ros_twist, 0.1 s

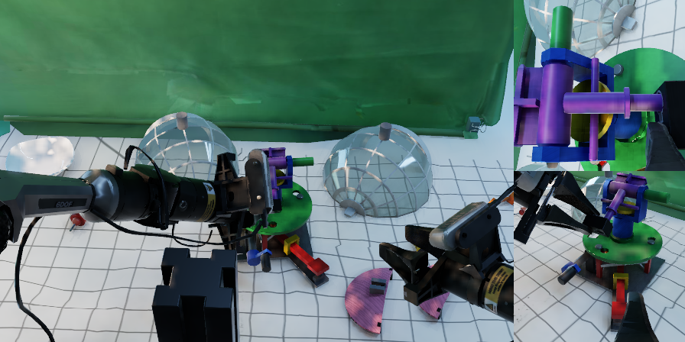R 284 -193 174, 71 66 -26, 68 -74 -1, 43. L 396 -1 120, 58 -56 -60, -78 -15 -61, 18. Camera -228 -36 718, 76 5 -64, 6 -100 0

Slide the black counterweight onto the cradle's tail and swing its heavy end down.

right_twist: {linear: {x: 0.000, y: 0.000, z: 0.000}, angular: {x: 0.00, y: 0.00, z: 0.00}}
right_gripper: {position: 0.042}
left_twist: {linear: {x: 0.006, y: 0.004, z: 0.004}, angular: {x: 0.01, y: -0.02, z: 0.03}}
left_gripper: {position: 0.006}
